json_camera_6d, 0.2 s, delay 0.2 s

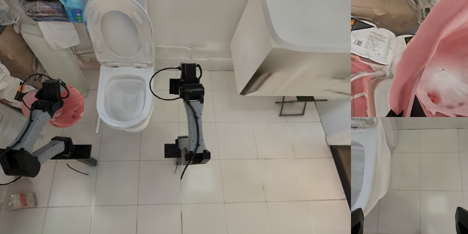R 33 -150 944, -12 -25 96, 99 -1 12, 88. L -671 -122 1020, -71 -32 62, 45 47 76, 5. Camera 1505, 5 -38 -92
{"right": {"position": [0.033, -0.150, 0.944], "rotation": [0.024, -0.967, -0.253, 0.992, -0.008, 0.124], "gripper": 0.088}, "left": {"position": [-0.671, -0.122, 1.020], "rotation": [0.536, -0.821, 0.193, 0.450, 0.472, 0.758], "gripper": 0.005}}

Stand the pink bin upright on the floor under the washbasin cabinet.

{"right": {"position": [-0.010, -0.132, 0.928], "rotation": [0.169, -0.896, -0.410, 0.973, 0.087, 0.212], "gripper": 0.079}, "left": {"position": [-0.576, -0.169, 0.917], "rotation": [0.628, -0.713, -0.311, 0.597, 0.185, 0.781], "gripper": 0.000}}
